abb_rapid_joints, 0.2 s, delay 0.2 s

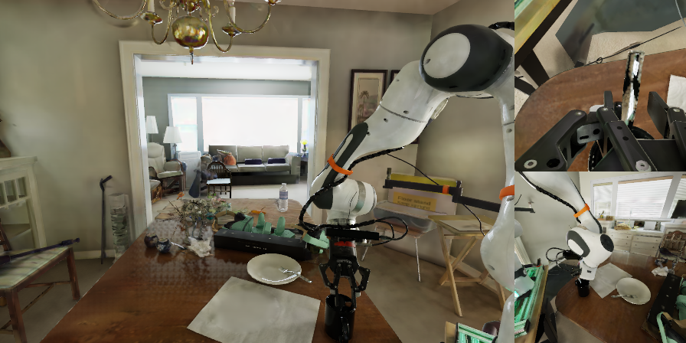R joints -38 13 11 -140 23 117 17, 325 -65 138, -31 58 -75, 88 47 0, 40. Camera 159 543 592, 60 -78 -18, -79 -61 1
MoveAbsJ [-37.6,13.4,10.9,-140.3,23.1,117.2,17.1], vmax, fine, tool0;
g_MoveTo 39.9;

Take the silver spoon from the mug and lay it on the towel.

MoveAbsJ [-37.5,13.4,10.9,-140.4,23.1,117.2,16.9], vmax, fine, tool0;
g_MoveTo 0.2;
